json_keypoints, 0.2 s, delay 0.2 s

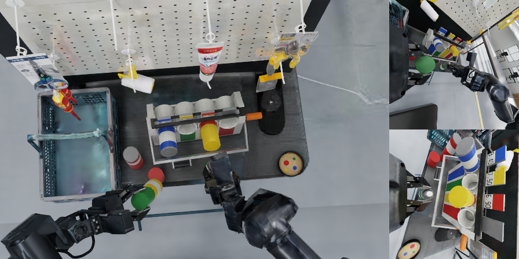R 505 -58 124, 62 18 -77, 27 -96 0, 32. L 418 133 266, 35 -69 -63, -93 -18 -32, 44. Camera 280 4 1603, 22 -1 -97, -4 -100 0
{"right": {"points": [431.2, -79.1, 215.6, 498.2, -32.9, 123.7, 512.3, -83.0, 123.6]}, "left": {"points": [375.7, 215.5, 341.8, 388.2, 126.8, 255.8, 447.5, 138.3, 276.2]}}

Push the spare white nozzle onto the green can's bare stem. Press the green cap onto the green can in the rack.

{"right": {"points": [424.2, -80.0, 227.7, 490.9, -32.8, 135.7, 505.7, -84.9, 135.6]}, "left": {"points": [375.7, 215.5, 341.8, 408.5, 130.8, 262.8, 427.1, 134.4, 269.2]}}
